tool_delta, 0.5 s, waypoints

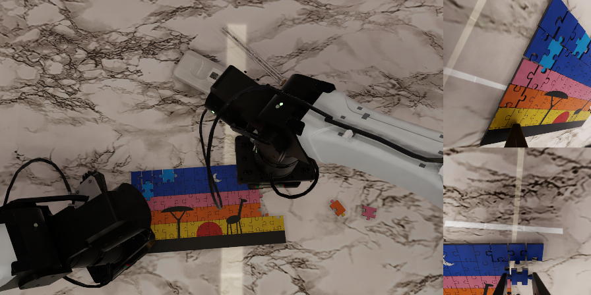R 81 832 237, -3 100 0, 100 3 6, 23. L -89 843 147, 44 88 19, 72 -47 51, 0. Camera 859, 2 95 32, 100 -2 0

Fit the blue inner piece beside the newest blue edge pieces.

R497498501500500501498 L502492502504500500500
